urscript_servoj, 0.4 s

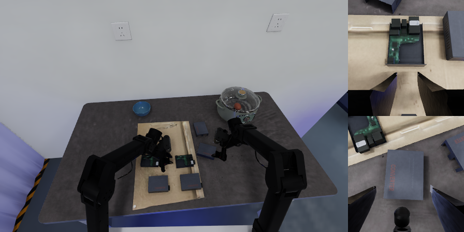R joints 3 107 79 -44 -27 -63, 404 -210 59, 19 47 -86, 93 -36 1, 86. L joints -26 114 82 -36 27 55, 364 29 41, 3 -57 -82, -100 -6 0, 31. Camera -43 28 837, 67 -3 -74, -6 -100 -1
servoj([0.0505, 1.8757, 1.3755, -0.7748, -0.4739, -1.1070]) # right
rq_move(13) # right
servoj([-0.4511, 1.9852, 1.4305, -0.6256, 0.4792, 0.9631]) # left
rq_move(168) # left

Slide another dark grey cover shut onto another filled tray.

servoj([0.0556, 1.8888, 1.3721, -0.7618, -0.4736, -1.0961]) # right
rq_move(10) # right
servoj([-0.4511, 1.9858, 1.4310, -0.6263, 0.4780, 0.9635]) # left
rq_move(171) # left
